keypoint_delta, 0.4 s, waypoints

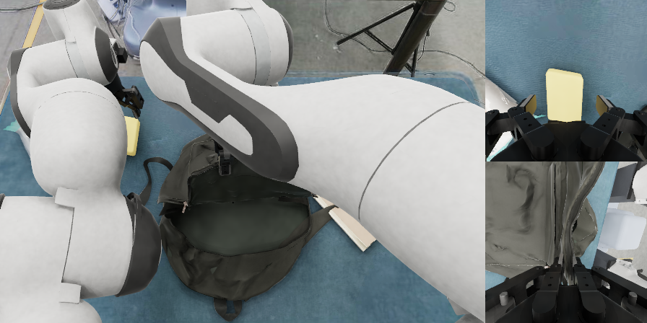R -42 592 246, -2 89 -45, 15 -44 -89, 9. L -335 772 464, 0 99 -14, 100 0 -3, 85. Camera 847, -1 92 39, 100 1 0

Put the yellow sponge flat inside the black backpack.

R500500500501496492499503508 L497559503504501500495501502
